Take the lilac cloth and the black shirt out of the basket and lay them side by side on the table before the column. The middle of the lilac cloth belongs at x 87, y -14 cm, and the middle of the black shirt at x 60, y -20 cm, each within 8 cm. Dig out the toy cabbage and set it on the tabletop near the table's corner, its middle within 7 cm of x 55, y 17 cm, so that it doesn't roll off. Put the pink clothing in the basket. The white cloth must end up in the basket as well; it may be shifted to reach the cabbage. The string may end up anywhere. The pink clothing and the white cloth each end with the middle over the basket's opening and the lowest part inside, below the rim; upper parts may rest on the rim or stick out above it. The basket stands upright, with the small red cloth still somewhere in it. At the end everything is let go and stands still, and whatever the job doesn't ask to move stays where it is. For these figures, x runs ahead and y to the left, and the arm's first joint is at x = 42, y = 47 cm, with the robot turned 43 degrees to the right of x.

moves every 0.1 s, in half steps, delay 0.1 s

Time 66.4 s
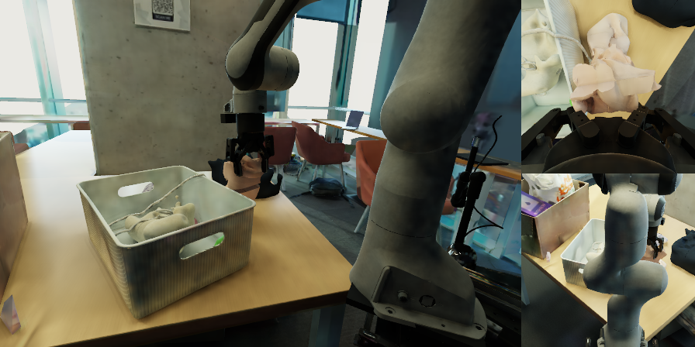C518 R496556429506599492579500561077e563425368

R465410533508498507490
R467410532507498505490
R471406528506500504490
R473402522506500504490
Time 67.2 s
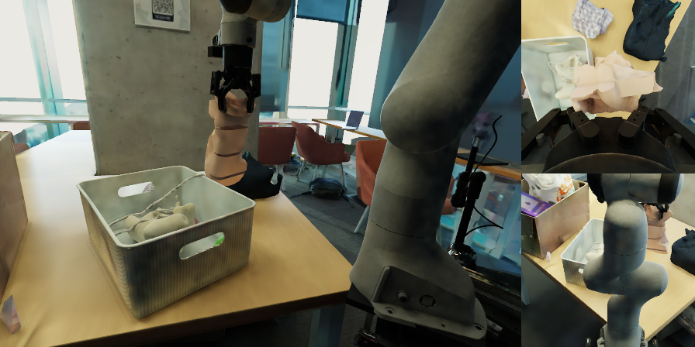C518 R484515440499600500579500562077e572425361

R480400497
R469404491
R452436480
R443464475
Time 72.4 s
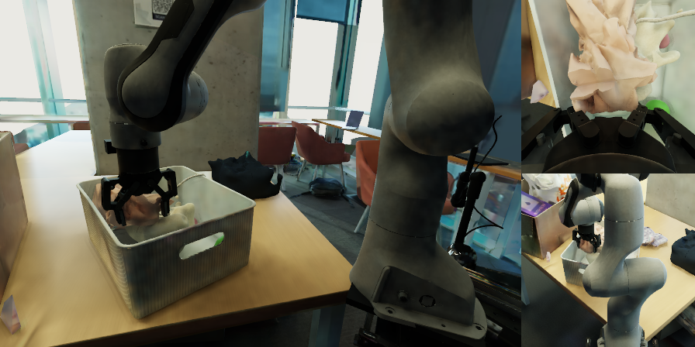C518 R441571382500600500579500562077e530434370

R500506500500500500514
R498502501500500500509
R498502501500500500509
hold
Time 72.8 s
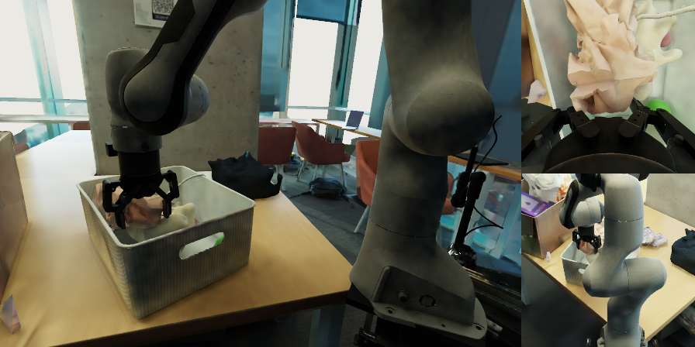C518 R442572382500600500579500562084e530434370

hold
hold
hold
hold
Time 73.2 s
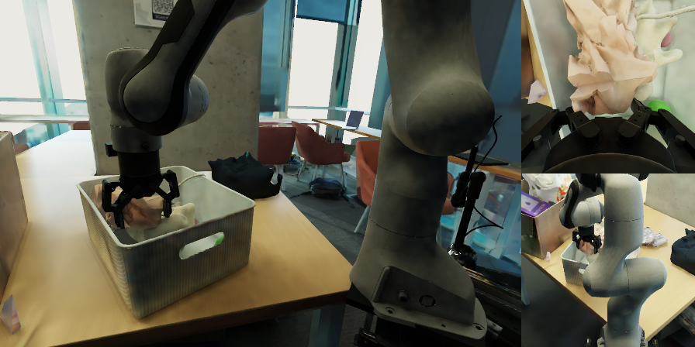C518 R442573382500600500579500562085e529434370

hold
hold
hold
R509454495
R516406492
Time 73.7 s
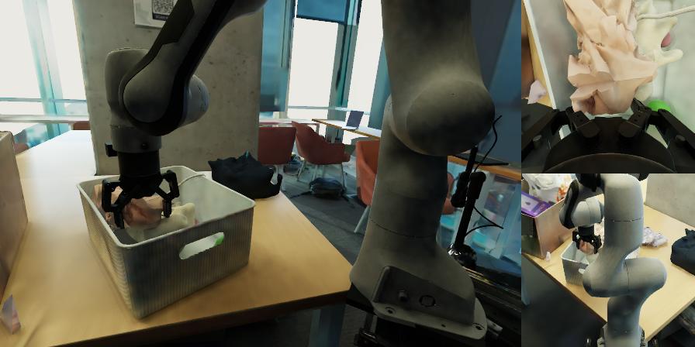C518 R441572382500600500579500562085e531433369

R527394495501508497500
R530424503504518496500
R521478510506528495500
R513490509508534494500
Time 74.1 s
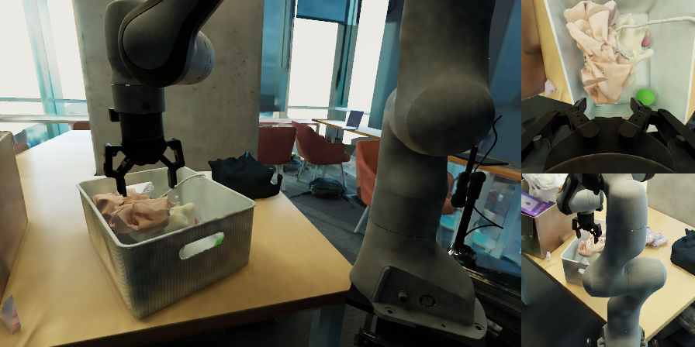C518 R446555382501600502584498554085e543428365

R513486507510536493500
R513484507512536492500
R513486509510536493500
R514488511510536493500
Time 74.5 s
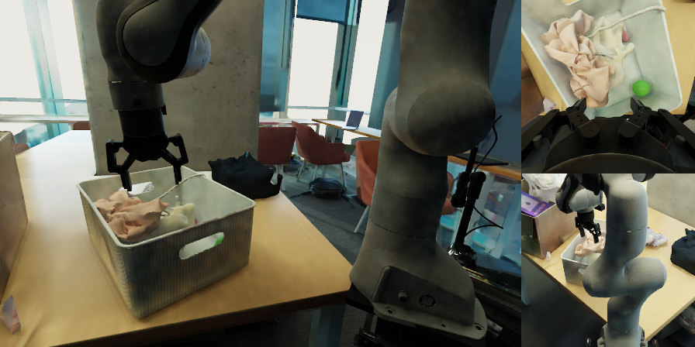C518 R448552384507599507595491529085e544428365

R513490512511536495500
R512492510510538493500
R513494507510538493500
R512494510510536493500
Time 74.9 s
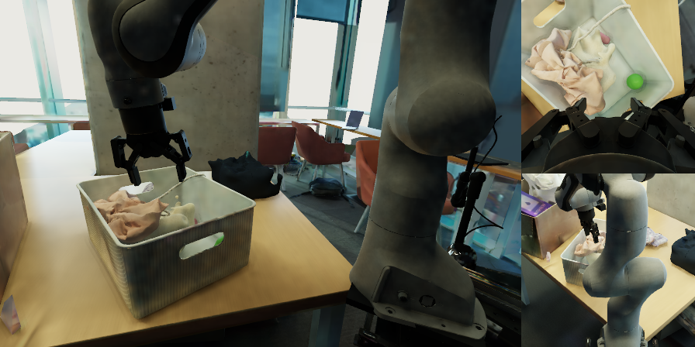C518 R450551386514598510599486500085e543428365

R512496510510536493500
R512498510510536493500
R510500511510536493492
R511502508510536493492
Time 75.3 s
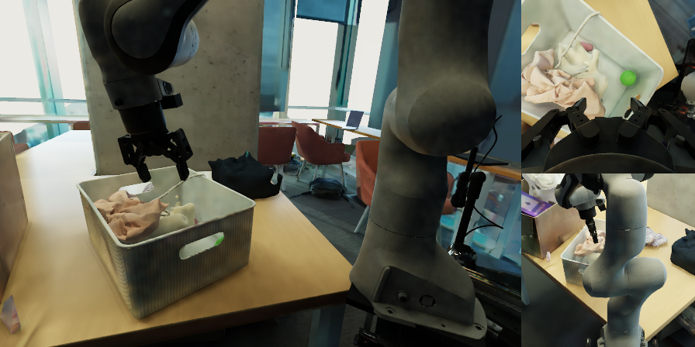C518 R453550388522597512594482472084e541429366

R513502509510536493495
R512502510511536495500
R513504512508536494500
R513506512508536494500
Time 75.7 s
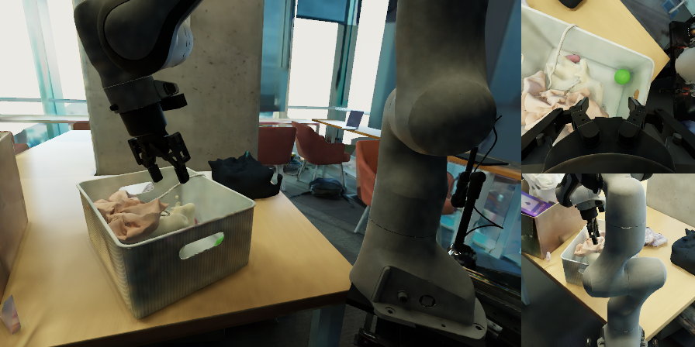C518 R455551389529595512584481449077e539430367

R512508510508538494500
R511510508510536493500
R513510507510536493500
R512512510508536494500
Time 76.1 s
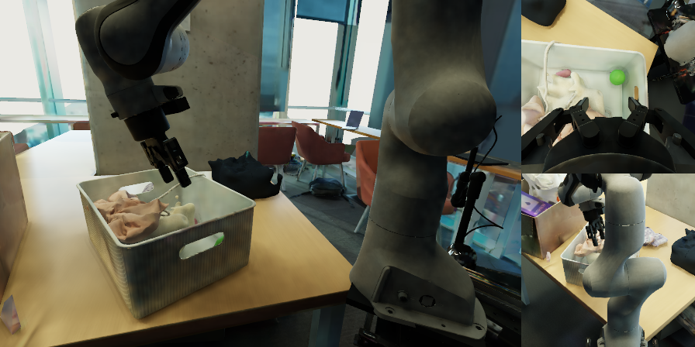C518 R458553392537593508563482424077e535431369

R513512509508536494500
R513514509508538494500
R511514508508538494500
R511512508508536494500
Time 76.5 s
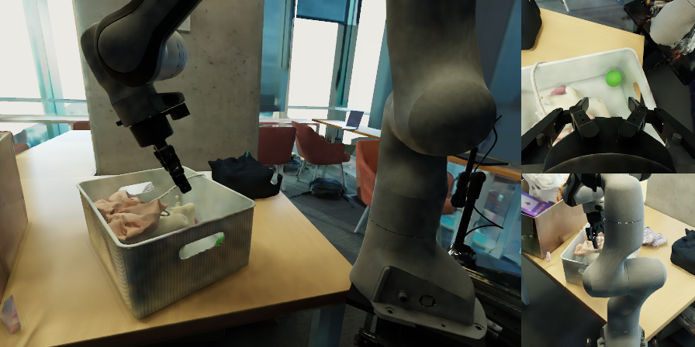C518 R460556394542591504541485410077e532433370

R507504505504520496500
R505504502504518496500
R508506503506524495500
R507508505504522496500
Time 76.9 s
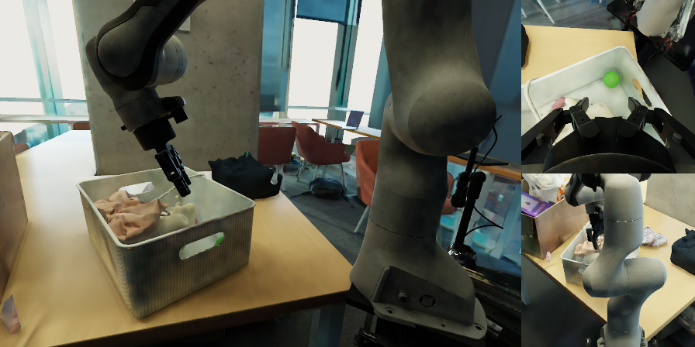C518 R462558395545589499520489403077e530434371

R505508506505522497500
R506506504505526497500
R509508504504524496500
R505506502503514496500
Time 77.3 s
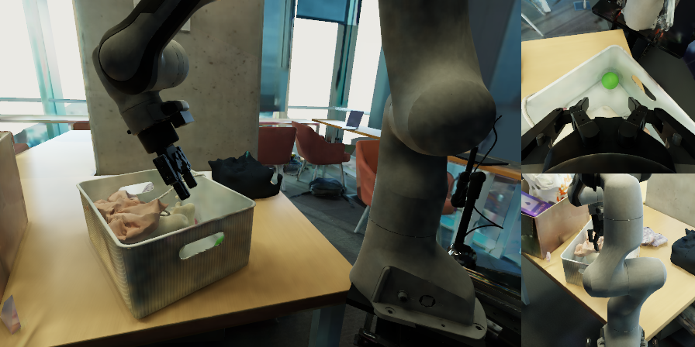C518 R463560396547588495502493400077e528435373

hold
R500496496
R502496499
R502496499
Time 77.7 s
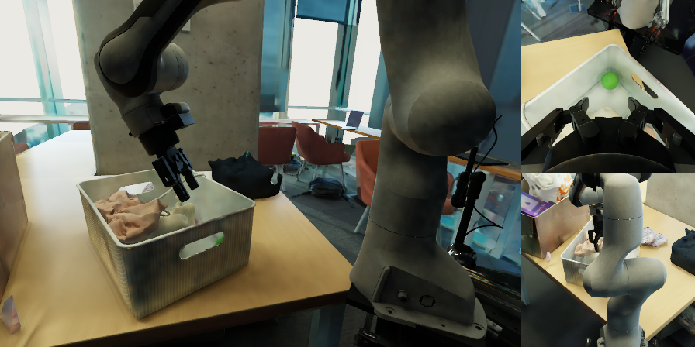C518 R463561396548588494498494400077e527436373

hold
hold
hold
hold
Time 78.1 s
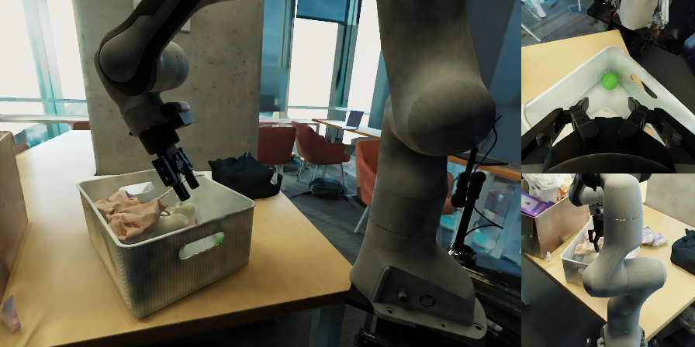C518 R463560396548588493498494400077e527435373

hold
R516524496502500499500
R531548491506502499500
R538566490509502500500
R533562490509502500500
R530556494509502500500
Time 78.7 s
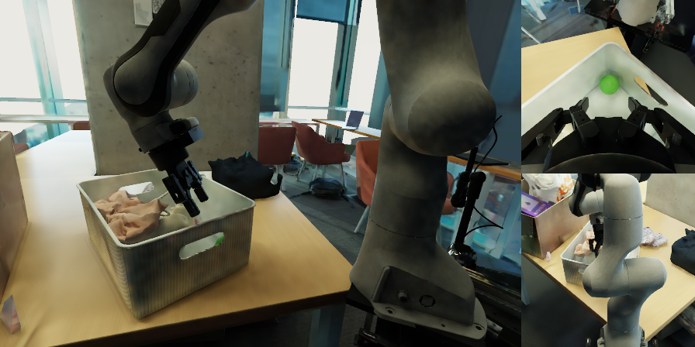C518 R470570394548587496496498400077e527436373

R534558496507500501500
R533562499
R531562500
R515534504
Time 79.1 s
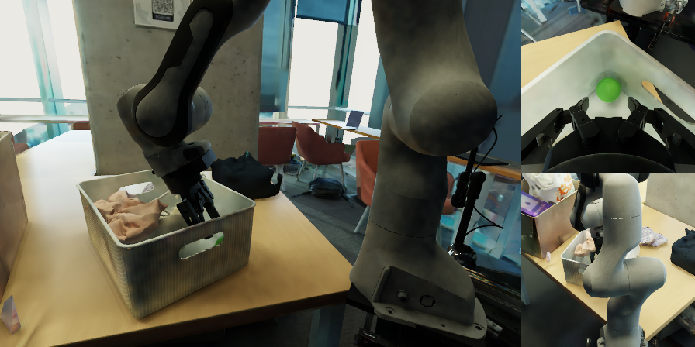C518 R477582393548587499496501400077e524437373

R514530502
R514530502
R521540503
R511528504
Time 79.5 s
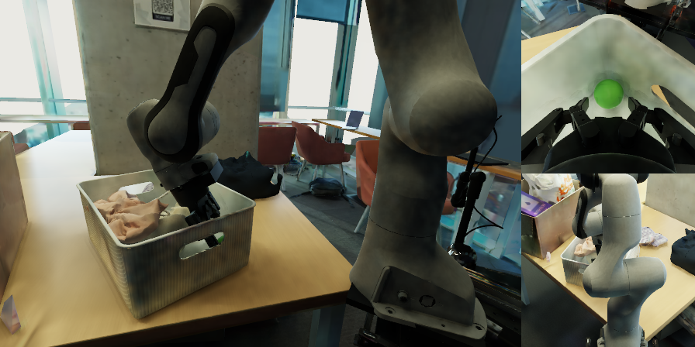C518 R481589393548587499496501400077e522439374

R504516504
R505514502
R510520502
R508520503
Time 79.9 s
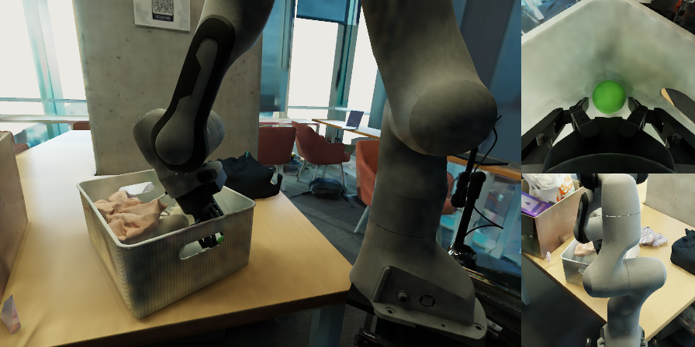C518 R483592393548588499496501400077e520441375

R506516504
R506514504
R507514501
R507514501
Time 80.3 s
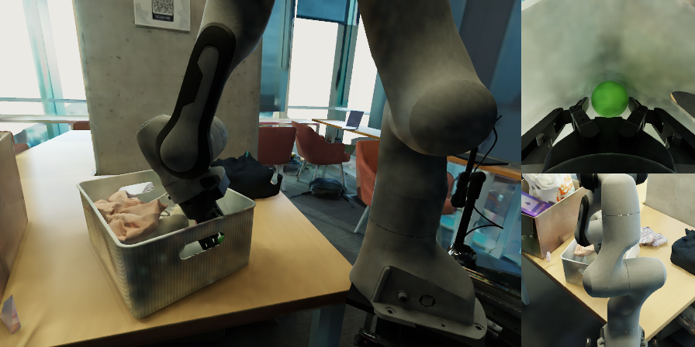C518 R484595393548588499496501400077e518442376

R505510502
R503506501
R503504501502500499460
R504504503502500499460
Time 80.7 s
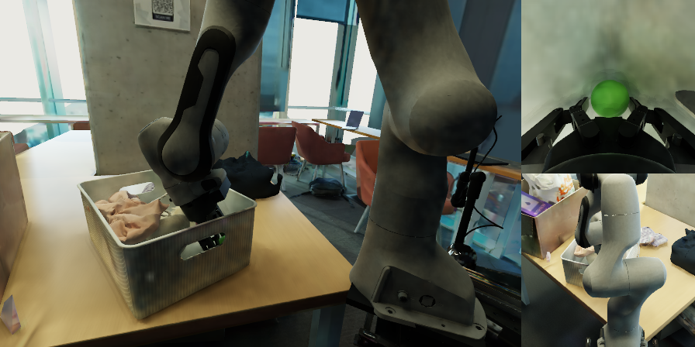C518 R485596393548588499495501400075e518442376

R503504501500500500460
R501504502500500500460
R501504502500500500460
R501504502500500500460
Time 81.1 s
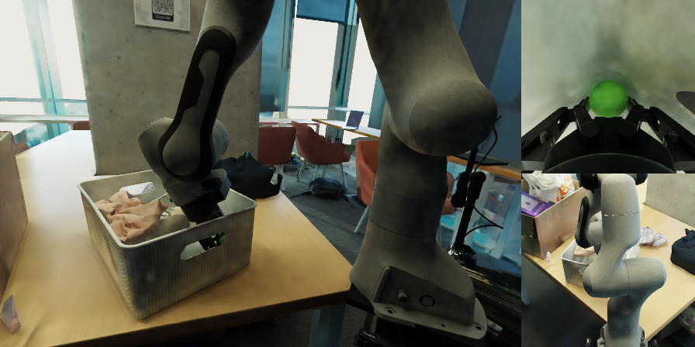C518 R485597393548588499495502400068e518442376

R501504502
R501504502
R500504500
R500504500
R500504500
R500504500
R500504500
R500504500
R500504500
R483472502
R467442501
R464404500499500503490
R475392495497500504490
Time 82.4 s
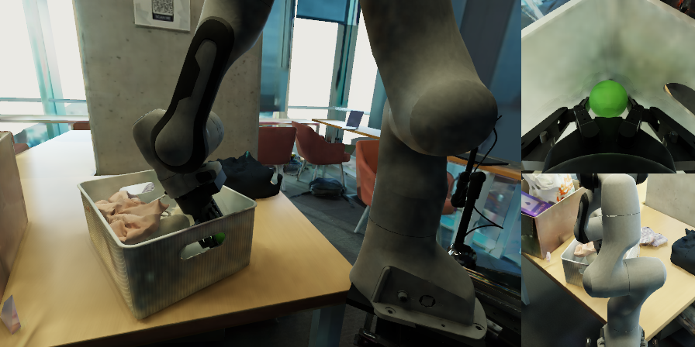C518 R481590394548588499495502400068e521440375

R493392495496502509490
R498390496494502510490
R506386499493502513490
R507384501493502513490
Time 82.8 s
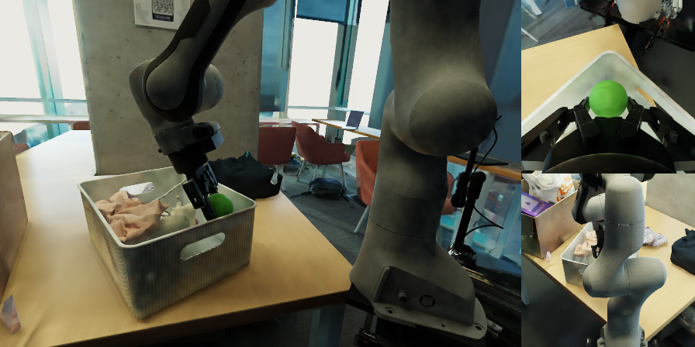C518 R478567394541591496495498400068e537431370

R524410517493500513490
R543432532495500512490
R556468544495502512490
R553486543496502509490
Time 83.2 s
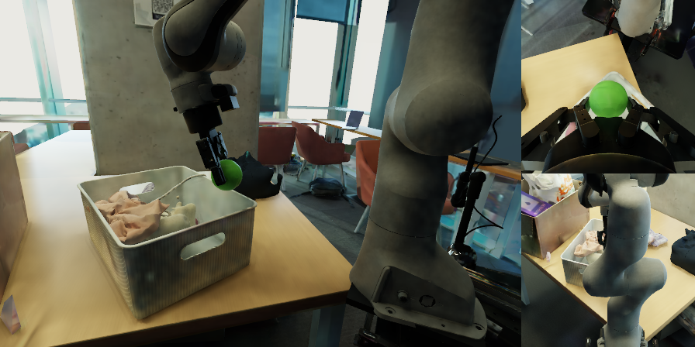C518 R482551397534594493494494400068e554426366

R550500542497500508490
R548504543497500508490
R551502544497500508490
R554502544497500508490
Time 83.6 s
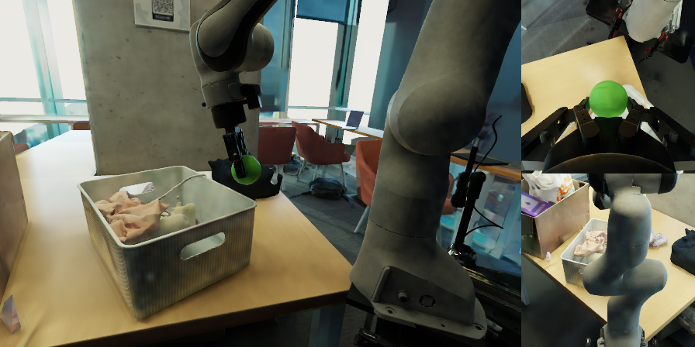C518 R494550408527596489494490401068e564425365

R550508542497500508490
R549514540497500508490
R547524539497500508490
R544528538496500511490
